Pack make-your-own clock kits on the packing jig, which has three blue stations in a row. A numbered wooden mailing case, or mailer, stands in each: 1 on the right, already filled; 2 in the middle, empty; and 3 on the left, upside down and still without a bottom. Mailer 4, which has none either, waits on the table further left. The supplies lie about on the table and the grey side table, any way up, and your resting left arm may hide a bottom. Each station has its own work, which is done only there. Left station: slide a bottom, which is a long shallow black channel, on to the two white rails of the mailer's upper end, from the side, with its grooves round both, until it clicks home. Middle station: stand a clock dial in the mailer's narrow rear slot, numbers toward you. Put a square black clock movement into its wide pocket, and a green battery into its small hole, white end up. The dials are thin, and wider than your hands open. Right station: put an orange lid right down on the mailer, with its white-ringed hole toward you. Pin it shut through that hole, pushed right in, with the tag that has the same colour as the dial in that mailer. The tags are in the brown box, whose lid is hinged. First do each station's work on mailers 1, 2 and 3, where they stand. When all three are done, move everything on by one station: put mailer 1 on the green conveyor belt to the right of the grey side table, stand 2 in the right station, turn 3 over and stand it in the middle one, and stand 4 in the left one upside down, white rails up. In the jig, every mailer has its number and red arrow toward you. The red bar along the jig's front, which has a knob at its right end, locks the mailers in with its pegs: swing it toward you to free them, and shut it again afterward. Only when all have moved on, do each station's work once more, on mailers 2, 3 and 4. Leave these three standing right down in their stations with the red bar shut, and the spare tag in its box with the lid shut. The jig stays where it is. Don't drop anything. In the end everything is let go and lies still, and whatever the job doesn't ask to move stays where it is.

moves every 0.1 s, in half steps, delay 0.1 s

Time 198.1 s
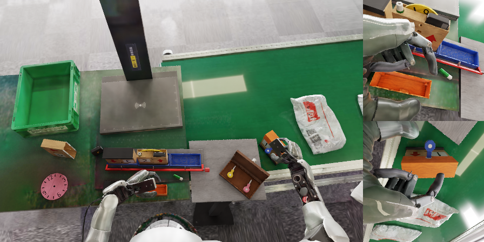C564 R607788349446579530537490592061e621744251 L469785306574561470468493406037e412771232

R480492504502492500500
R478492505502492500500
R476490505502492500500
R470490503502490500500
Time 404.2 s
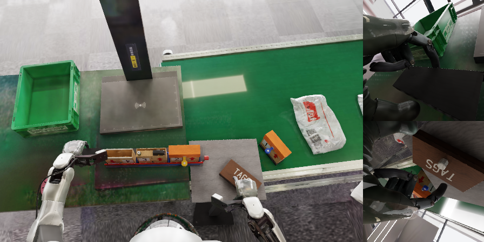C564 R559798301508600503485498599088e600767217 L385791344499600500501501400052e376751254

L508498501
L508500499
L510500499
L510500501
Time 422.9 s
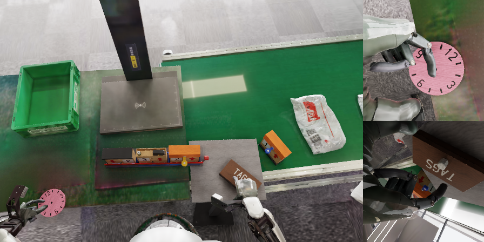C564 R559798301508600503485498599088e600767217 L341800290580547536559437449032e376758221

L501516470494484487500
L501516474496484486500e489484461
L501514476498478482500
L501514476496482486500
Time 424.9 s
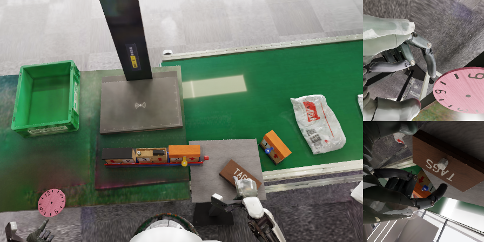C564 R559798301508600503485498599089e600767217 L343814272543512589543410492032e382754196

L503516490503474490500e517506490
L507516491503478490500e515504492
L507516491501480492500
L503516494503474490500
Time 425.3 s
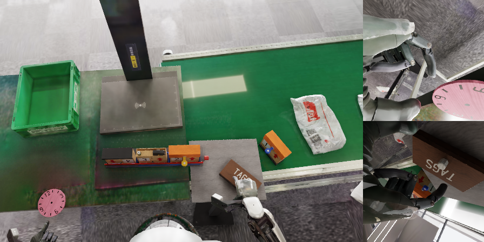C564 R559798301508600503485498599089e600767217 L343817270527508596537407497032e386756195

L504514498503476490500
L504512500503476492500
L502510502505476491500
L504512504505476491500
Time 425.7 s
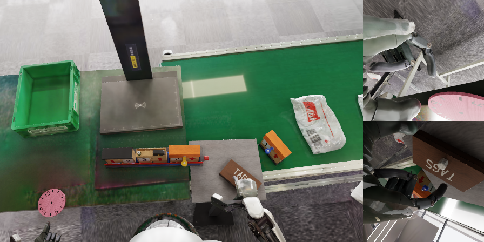C564 R559798301508600503485498599089e600767217 L343819269513505599532405501032e391759195

L501510506503478494500
L503508508503478494500e539524520
L501504510505478493500e541524523
L503504510505482493500
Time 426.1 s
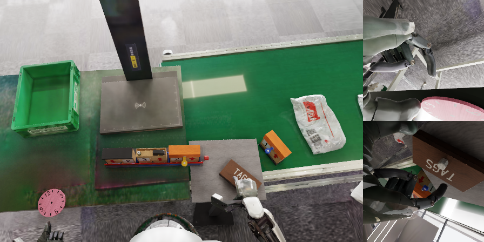C564 R559798301508600503485498599089e600767217 L343821270497503600527404504032e397762197

L501502510504488496500
L499502510502488496500
L499502512504488496500
L499500512504490498500
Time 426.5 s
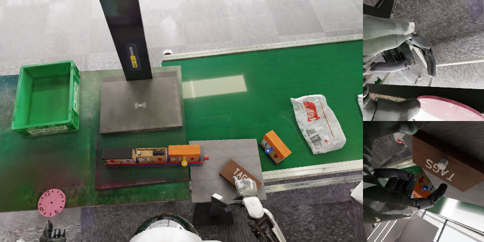C564 R559798301508600503485498599089e600767217 L343822272488501599523403504032e401765201

L499502510502490498500e523514522
L499502510502488496500e525514523
L501500512504490496500
L501500506
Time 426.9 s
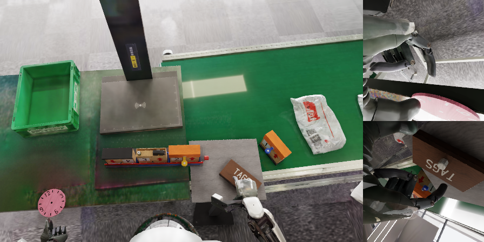C564 R559798301508600503485498599089e600767217 L343822273481500598521402505032e404767204

hold
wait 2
L501500506
L499500512
L500502516
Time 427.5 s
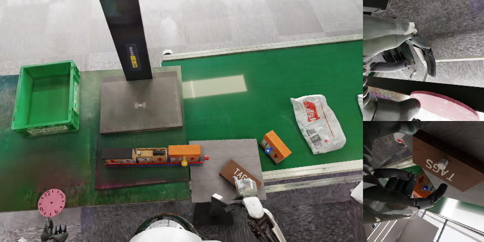C564 R559798301508600503485498599089e600767217 L342822275479500598521402504032e404767205

L498502516
L498500514
L497500512
L497500510
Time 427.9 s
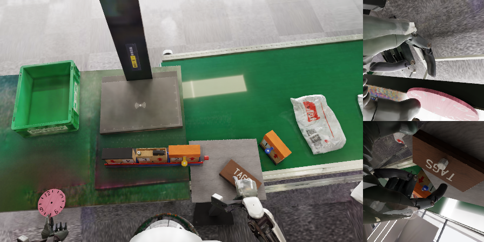C564 R559798301508600503485498599089e600767217 L342822277479500598521402504032e404768207

L497500510
L497500510e504504514
L499500510e506504513
L499500510
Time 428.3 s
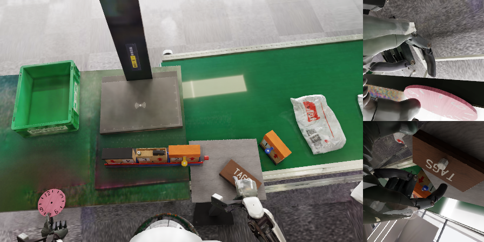C564 R559798301508600503485498599089e600767217 L342822279479500598521402504032e404768209

L499502510
L499500510
L497500510
L497500510
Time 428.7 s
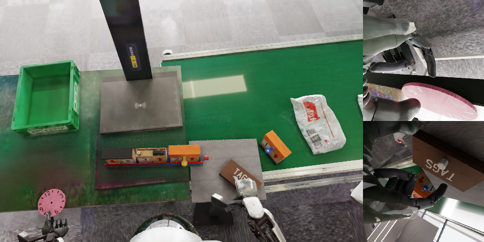C564 R559798301508600503485498599089e600767217 L342822281479500598520402504032e404769211

L497500510
L499498506500500500469
L498500502500500500469
L498500500500500500493
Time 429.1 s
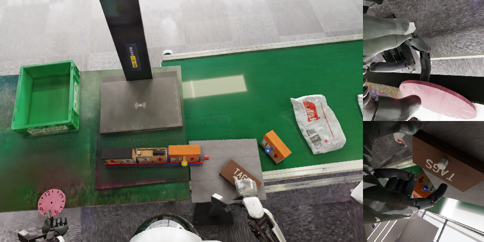C564 R559798301508600503485498599089e600767217 L341822282479500598520402504006e403769212

hold
hold
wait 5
L502488500
L502476502
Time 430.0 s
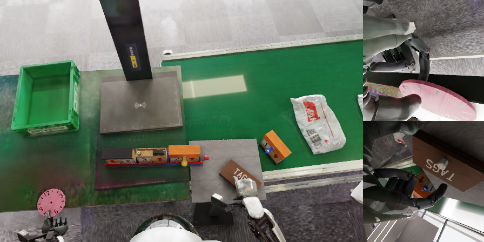C564 R559798301508600503485498599089e600767217 L341821282479500598520402504004e403769212

L502470502
L504470500
L504476500
L506476501
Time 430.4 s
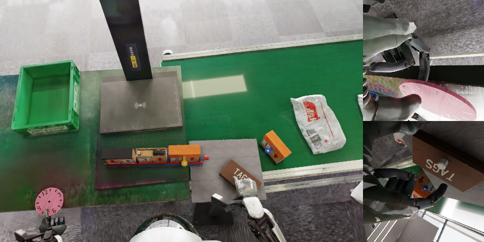C564 R559798301508600503485498599089e600767217 L341816283479500598520402504004e404768210

L506474501
L508472503
L508472503
L510472503
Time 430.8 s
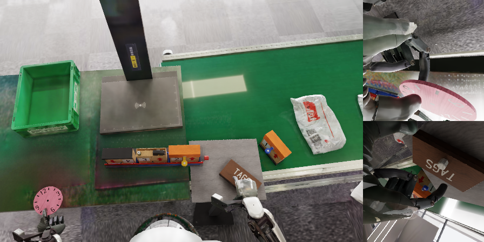C564 R559798301508600503485498599089e600767217 L342811283479500598520402504004e404768208

L506484501
L504496502
hold
hold
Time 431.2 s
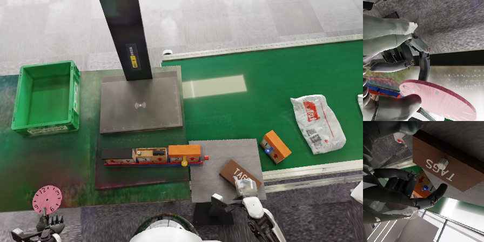C564 R559798301508600503485498599089e600767217 L343808283479500598520402504004e405768208

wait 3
L505498507500502502500e502502504
L514490531503510508500e501504512
L530478565508520513500e501506526
L545464597512530519500e501510540
L563450624517540526500e500510552
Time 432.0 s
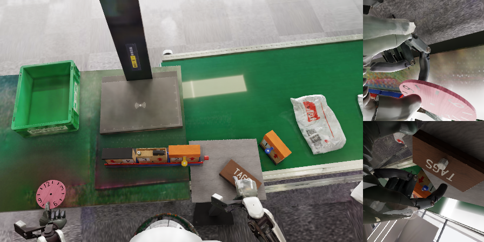C564 R559798301508600503485498599089e600767217 L347805292489496599528404499004e405769211

L583436641522548532500e499510563
L604420653524554537500e500508572
L625402657527560545500e501504580
L647390654530566551500e500500589
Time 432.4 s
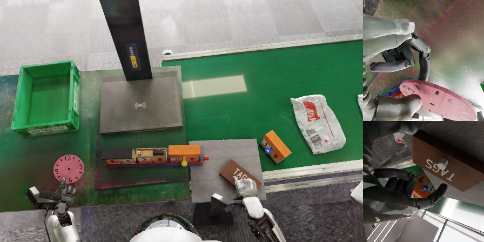C564 R559798301508600503485498599089e600767217 L366791321528483595546416472004e405770224

L665384640531572555500e501494593
L679380620531574561500e501486597
L686384597534574565500e501480597
L686394573532572569500e501474595
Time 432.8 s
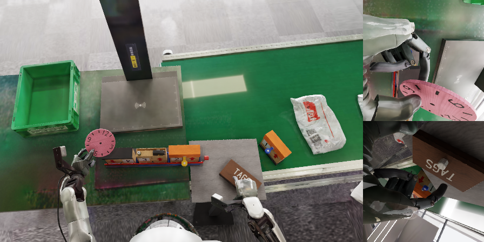C564 R559798301508600503485498599089e600767217 L401769347577489563550448431004e406769242

L677410550531568575500e503466592
L660426530529566577500e502462588
L639444516525560578500e504456584
L612460509523552576500e503454576
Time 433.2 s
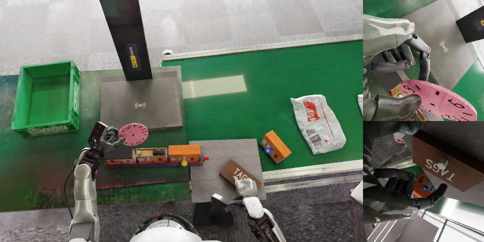C564 R559798301508600503485498599089e600767217 L436753355593530520525487404004e407762259

L587472504521544574500e502454568
L563482501518536570500e503454560
L540488501514530565500e502456550
L523492503511522557500e501460542
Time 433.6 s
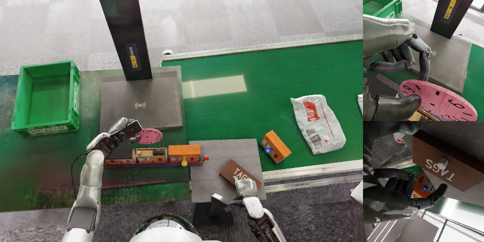C564 R559798301508600503485498599089e600767217 L454749355564577500493506400004e408753273

L509490507511516547500e500466534
L503492506508510533500e501476522
L498496504504504518500e499486512
L498500502501502508500e498494504
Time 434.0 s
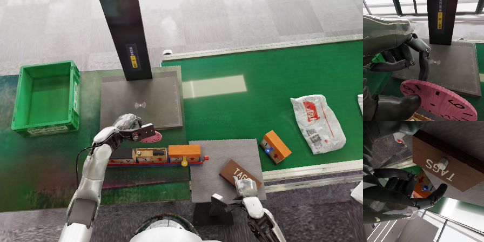C564 R559798301508600503485498599089e600767217 L456748356544590501484508402004e408748279

hold
hold
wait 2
L503526492e494514487
L513574472e490536463
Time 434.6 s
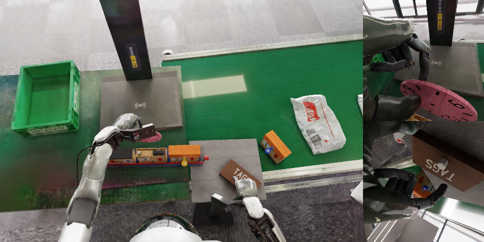C564 R559798301508600503485498599089e600767217 L456749356542591501483508402004e408748278

L516590462e487544453
L509556475e493526473
L501514494
hold
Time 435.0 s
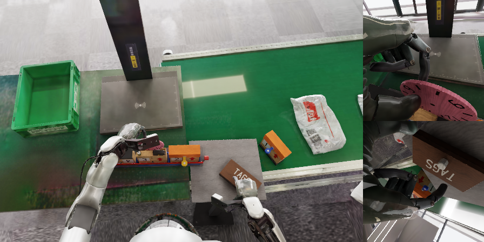C564 R559798301508600503485498599089e600767217 L458761352542591500483508402004e406753273

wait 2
L498500500504494502500
L498502502507488505500
L502508498504492504500
L508508497e523512489
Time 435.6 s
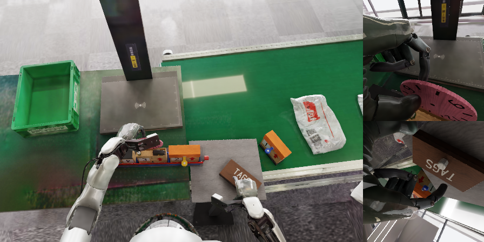C564 R559798301508600503485498599089e600767217 L457761352540592505488510401004e407754272

L504510498e525512489
L506506497
L502510498
L502510500
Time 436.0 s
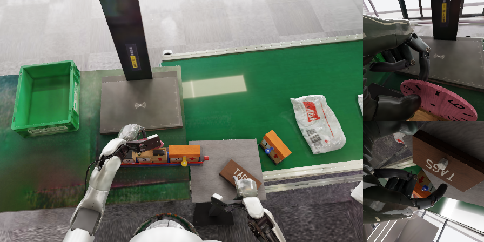C564 R559798301508600503485498599089e600767217 L457762352540592506488511401004e410756270

L502512500e521508492
L502508498e525508493
L506504495
hold
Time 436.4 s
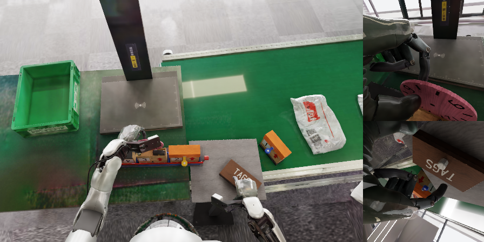C564 R559798301508600503485498599089e600767217 L457764352539592505488511401004e412757269

hold
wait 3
L502512500
L500524500
L500534500
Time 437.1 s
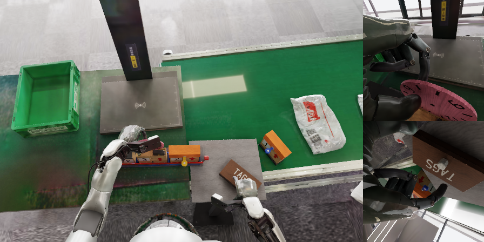C564 R559798301508600503485498599089e600767217 L458765352540591506488511401004e412757268

L496526500
L498526500
L498528500e509506491
L498534498e509508489
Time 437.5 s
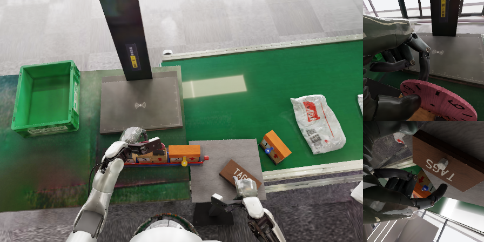C564 R559798301508600503485498599089e600767217 L458770352540591506488512401004e412758267

L500532498
L498530500
L498528500
L498526498
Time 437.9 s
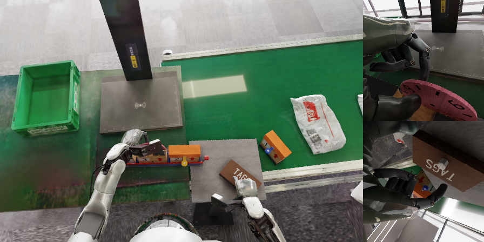C564 R559798301508600503485498599089e600767217 L458776352540591506488511401004e413759266

L498516498
L496516500
L496518500
L496520500
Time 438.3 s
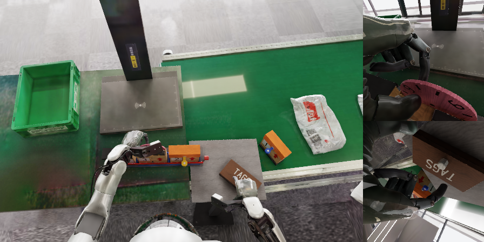C564 R559798301508600503485498599089e600767217 L458779352540591506488511401004e413760265

L498518500
L496516500
L496514498
L496514498
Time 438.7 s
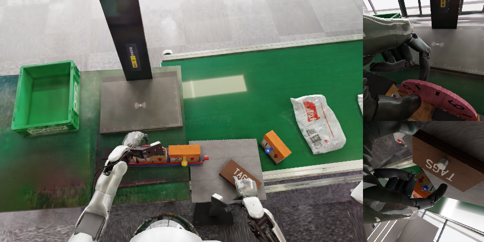C564 R559798301508600503485498599089e600767217 L458782352540591505488511401004e413760265

L498514500
L498514500
L498510500
L498510500
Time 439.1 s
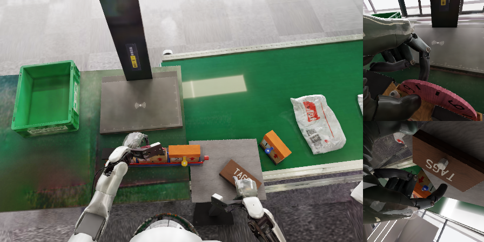C564 R559798301508600503485498599089e600767217 L458784352540591505488511401004e413760264

L498512500
L498514498
L498514498
L498514500
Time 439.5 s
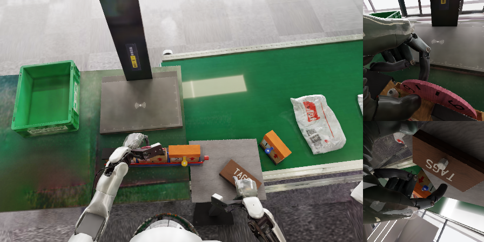C564 R559798301508600503485498599089e600767217 L458785352540591505488511401004e413760264

L498512500
L498508500
L498504500
L498504500
